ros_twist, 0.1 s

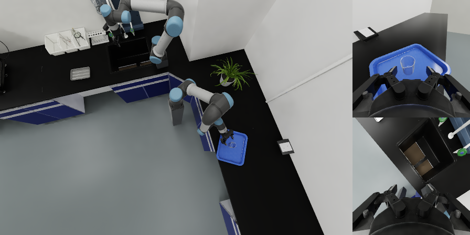R 328 -300 442, 1 -1 -100, -65 -76 0, 85. L -385 841 108, -31 76 -57, 92 38 0, 85. Camera 140 763 1468, -7 -23 -97, -95 30 0

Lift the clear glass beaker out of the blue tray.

right_twist: {linear: {x: 0.000, y: 0.000, z: 0.000}, angular: {x: 0.00, y: 0.00, z: 0.00}}
right_gripper: {position: 0.085}
left_twist: {linear: {x: -0.012, y: 0.001, z: -0.018}, angular: {x: 0.00, y: 0.00, z: 0.00}}
left_gripper: {position: 0.085}
